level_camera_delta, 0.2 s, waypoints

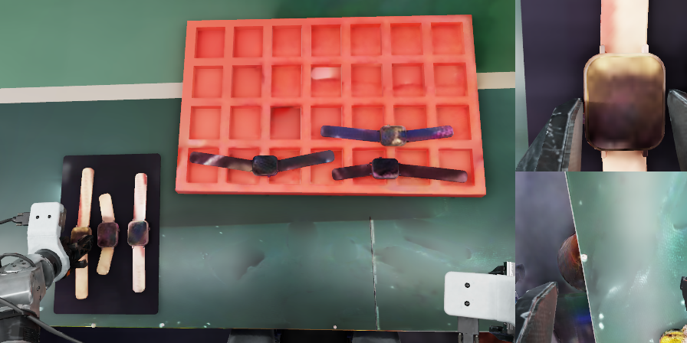R 239 665 -16, -7 100 -3, 12 4 99, 54. L -388 826 84, 2 91 42, 100 -3 2, 35. Camera 845, -9 97 24, 100 9 0

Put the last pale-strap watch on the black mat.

R500500500500500500501 L492497500501498503465
